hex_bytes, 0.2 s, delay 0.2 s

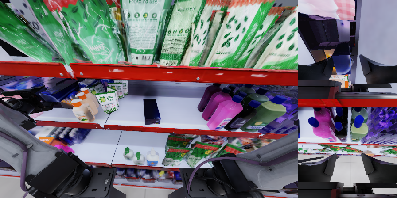R 516 203 159, 0 56 83, 100 1 0, 87. L -576 272 393, -31 -5 95, 5 -100 -3, 86. Camera 417, 1 61 79, 100 -1 0

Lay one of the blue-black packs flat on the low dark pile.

80080080080080080000081E7FC75D82272E7D1033
